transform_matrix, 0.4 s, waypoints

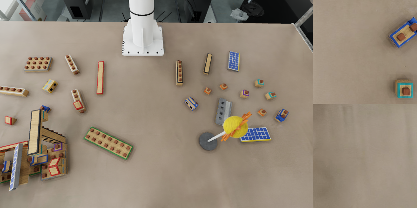R 463 -792 256, 0 -6 -100, -7 -100 6, 88. L 454 789 224, -4 0 -100, 10 -100 0, 88. Camera 800 5 697, -43 7 -90, 6 100 5
right matrix: 0.997 -0.074 -0.002 0.463 -0.074 -0.996 -0.056 -0.792 0.002 0.056 -0.998 0.256; gripper: 0.088
left matrix: 0.994 0.097 -0.042 0.454 0.097 -0.995 0.001 0.789 -0.042 -0.005 -0.999 0.224; gripper: 0.088

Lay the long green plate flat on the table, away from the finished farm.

right matrix: 0.997 -0.074 -0.002 0.476 -0.074 -0.996 -0.056 -0.753 0.002 0.056 -0.998 0.279; gripper: 0.081
